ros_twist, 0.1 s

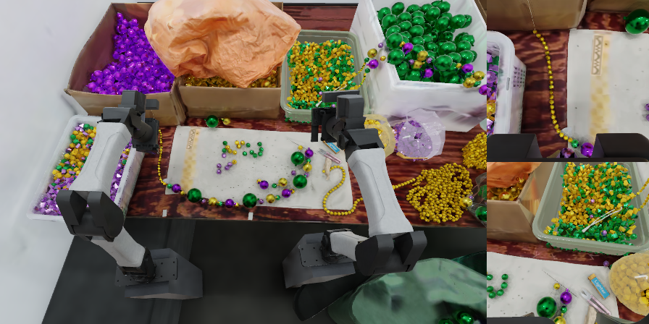R 331 -310 233, 75 -2 -66, -3 -100 1, 73. L 357 252 169, 35 -4 -94, -11 -99 1, 14. Camera -124 -19 958, 46 -3 -89, -10 -100 -2

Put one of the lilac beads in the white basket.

right_twist: {linear: {x: 0.000, y: 0.000, z: 0.000}, angular: {x: 0.00, y: 0.00, z: 0.00}}
right_gripper: {position: 0.073}
left_twist: {linear: {x: 0.028, y: 0.277, z: 0.012}, angular: {x: -0.01, y: -0.06, z: 0.29}}
left_gripper: {position: 0.000}
